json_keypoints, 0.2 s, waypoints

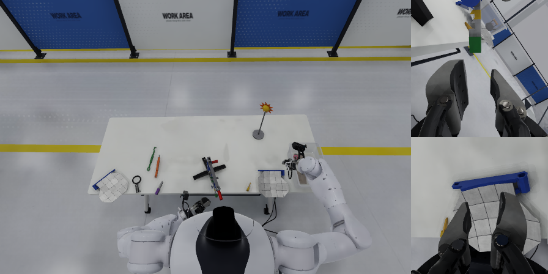R 499 -396 154, 51 26 -82, -17 -90 -39, 29. L 313 50 37, 51 -85 13, -56 -21 80, 23. Camera -94 26 1335, 55 3 -84, 2 -100 -3
{"right": {"points": [437.9, -426.9, 252.5, 502.8, -373.9, 163.2, 494.3, -418.1, 144.1]}, "left": {"points": [251.0, 151.7, 21.1, 300.5, 45.4, 54.8, 324.8, 54.6, 19.8]}}

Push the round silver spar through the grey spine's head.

{"right": {"points": [441.8, -446.6, 248.2, 508.1, -402.2, 155.1, 497.7, -448.7, 139.1]}, "left": {"points": [250.7, 151.7, 21.0, 300.2, 45.4, 54.7, 324.6, 54.6, 19.6]}}
